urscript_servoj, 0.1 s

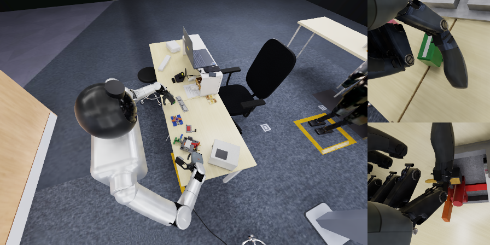R joints -42 -34 67 -82 30 26 -29, 322 -159 71, -31 13 -94, 40 92 0, 38, tips 22 90 51, 6 152 133, -22 87 78, -43 102 82, -63 120 75. L joints -9 27 9 -88 -17 -62 28, 344 408 81, -34 -36 -87, -89 -19 42, 62, tips 20 -57 57, 17 -157 141, -18 -101 59, -38 -117 63, -56 -130 67. Camera 177 -462 1081, 19 52 -83, 94 -34 0
servoj([-0.7370, -0.5915, 1.1771, -1.4356, 0.5272, 0.4504, -0.5034]) # right
rq_move(160) # right
set_thumb([0.022, 0.090, 0.051]) # right
set_index([0.006, 0.152, 0.133]) # right
set_middle([-0.022, 0.087, 0.078]) # right
set_ring([-0.043, 0.102, 0.082]) # right
set_little([-0.063, 0.120, 0.075]) # right
servoj([-0.1635, 0.4770, 0.1517, -1.5331, -0.2931, -1.0818, 0.4865]) # left
rq_move(100) # left
set_thumb([0.020, -0.057, 0.057]) # left
set_index([0.017, -0.157, 0.141]) # left
set_middle([-0.018, -0.101, 0.059]) # left
set_ring([-0.038, -0.117, 0.063]) # left
set_little([-0.056, -0.130, 0.067]) # left

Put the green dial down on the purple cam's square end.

rq_move(156) # right
set_thumb([0.022, 0.090, 0.050]) # right
set_index([0.006, 0.152, 0.132]) # right
servoj([-0.1908, 0.4865, 0.1744, -1.4862, -0.2797, -1.0863, 0.5012]) # left
rq_move(82) # left
set_thumb([0.020, -0.058, 0.057]) # left
